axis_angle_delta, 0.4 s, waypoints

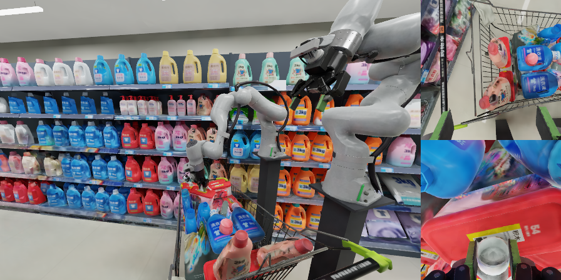R 563 -166 852, -20 -14 -97, 61 -80 -1, 36. L 349 342 1385, 47 0 -88, 1 -100 0, 88. Camera 734 706 1394, -24 -94 -23, -97 25 0

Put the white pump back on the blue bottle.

right position: -0.2 0.0 0.2; rotation: -0.90 0.44 -0.06 0.1; gripper: 0.0
